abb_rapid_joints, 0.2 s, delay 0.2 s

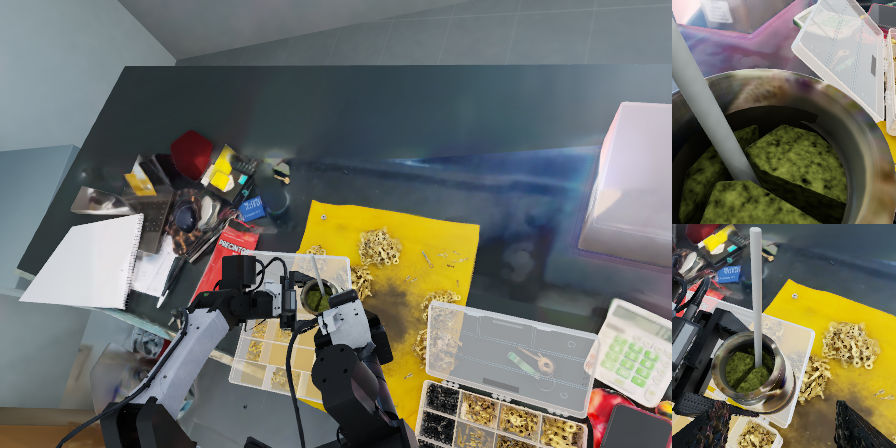R joints 41 89 80 -22 -5 14, 348 93 277, 59 62 -52, 59 -77 -25, 52. L joints 18 104 68 -43 71 81, 370 184 153, 34 -88 -32, -94 -35 -4, 71. Camera 322 -140 875, 25 43 -87, 30 -89 -35
T_ROB_R: MoveAbsJ [41.0,89.0,79.8,-21.8,-4.9,13.8], vmax, fine, tool0;
T_ROB_R: g_MoveTo 52.0;
T_ROB_L: MoveAbsJ [18.2,103.9,67.6,-43.1,70.8,81.3], vmax, fine, tool0;
T_ROB_L: g_MoveTo 71.3;

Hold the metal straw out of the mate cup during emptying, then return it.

T_ROB_R: MoveAbsJ [41.8,90.1,81.2,-18.5,-6.1,14.7], vmax, fine, tool0;
T_ROB_R: g_MoveTo 51.2;
T_ROB_L: MoveAbsJ [17.7,103.9,66.1,-53.1,74.5,90.7], vmax, fine, tool0;
T_ROB_L: g_MoveTo 29.9;
